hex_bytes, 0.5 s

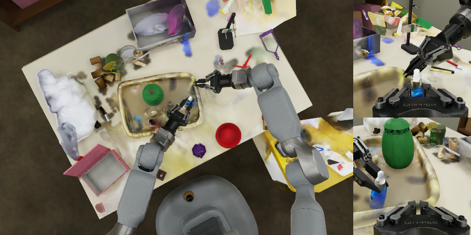R 76 1216 215, -81 58 2, 1 -2 100, 8. L 55 1191 147, 51 39 76, 85 -9 -52, 20. Camera 1263, 0 100 6, 100 0 0

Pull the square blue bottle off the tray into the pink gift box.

8088008067F87E9814EA79A981A7618087F07EFFFF
